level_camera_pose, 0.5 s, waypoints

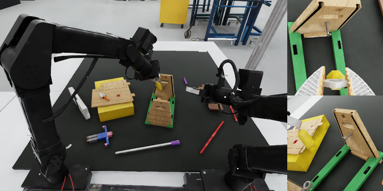R 206 385 489, -66 28 69, 73 42 53, 89. L 52 380 557, 50 76 41, 86 -40 -32, 19. Camera 563, 0 65 76, 100 0 0
R552596372434528569573542553089 L513595389550576541586460468019

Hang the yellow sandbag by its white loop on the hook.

R556599369434527570572549549090 L519609391522580556597488478000
